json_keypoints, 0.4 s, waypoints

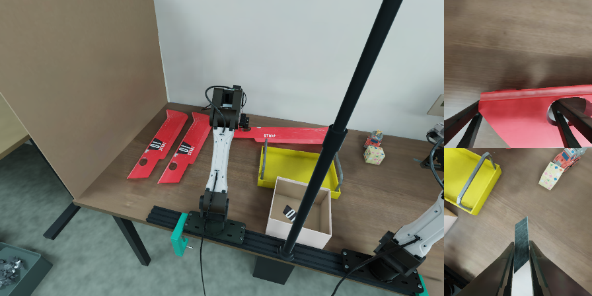R 287 -369 225, 42 27 -87, 53 -85 -1, 16. L 541 304 42, 35 2 -94, 10 -99 2, 86. Camera -355 126 725, 72 20 -67, 27 -96 0
{"right": {"points": [236.4, -401.2, 329.0, 277.1, -354.0, 224.9, 296.1, -384.6, 224.7]}, "left": {"points": [499.9, 302.3, 154.3, 546.7, 251.5, 42.7, 535.8, 357.2, 40.6]}}

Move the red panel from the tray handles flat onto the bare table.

{"right": {"points": [236.4, -401.3, 328.9, 281.3, -360.6, 224.9, 292.2, -377.9, 224.8]}, "left": {"points": [500.0, 299.5, 121.5, 542.2, 272.9, 7.6, 535.2, 338.3, 8.7]}}
